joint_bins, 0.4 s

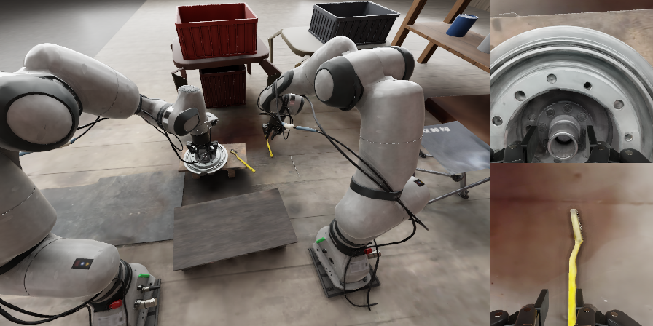R joints 14 29 -6 -115 25 142 -12, 599 -281 65, 0 21 -98, -2 -98 -21, 30. L joints -13 17 -20 -124 8 139 -30, 467 80 125, -1 0 -100, -17 -98 0, 52. Camera -159 3 821, 62 -11 -78, -18 -98 0

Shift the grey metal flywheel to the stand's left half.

128 128 128 128 128 128 128 86 128 127 128 127 127 129 128 0
